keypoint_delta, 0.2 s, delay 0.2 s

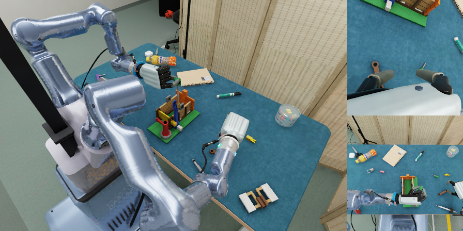R 201 616 505, -16 82 54, 47 -42 77, 36, tips -6 67 134, -4 126 141, -12 86 85, -30 85 81, -49 91 78. L 16 471 627, 96 17 21, 25 -29 -92, 13, tips -8 76 132, -6 115 139, 5 86 86, 23 87 81, 41 93 79. Camera 780, 0 73 68, 100 0 0

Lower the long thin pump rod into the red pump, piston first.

R500500500498502497502498504t500500500i500500500m500500500 L473526486499504485511491463t500500500i500499500r500500500
